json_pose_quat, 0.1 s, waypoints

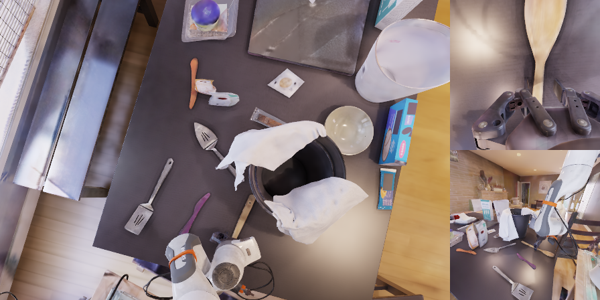R 403 -23 18, 18 1 -98, -5 100 0, 46. Camera 519 72 1431, 10 5 -99, 47 -88 0
{"arm": {"position": [0.403, -0.023, 0.018], "rotation": [0.090, -0.024, 0.996, 0.001], "gripper": 0.046}}

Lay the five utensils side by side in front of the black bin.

{"arm": {"position": [0.401, -0.023, 0.018], "rotation": [0.089, -0.031, 0.996, 0.004]}}
